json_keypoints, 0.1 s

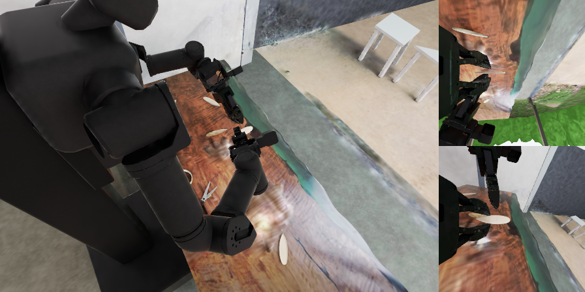R 398 -33 104, 42 66 -62, 0 -69 -73, 26. L 424 5 132, 18 -67 -72, 0 -73 68, 27. Camera -21 -528 960, 30 47 -83, 84 -54 0
{"right": {"points": [347.4, -112.3, 178.5, 398.1, -17.5, 120.5, 398.1, -48.9, 87.2]}, "left": {"points": [402.7, 85.2, 217.8, 424.0, -12.7, 147.7, 424.1, 21.9, 115.4]}}

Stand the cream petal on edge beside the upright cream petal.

{"right": {"points": [347.9, -110.8, 179.8, 399.0, -19.3, 118.8, 399.1, -43.5, 92.9]}, "left": {"points": [404.3, 77.7, 207.6, 424.9, -19.8, 137.0, 424.6, 13.6, 105.6]}}
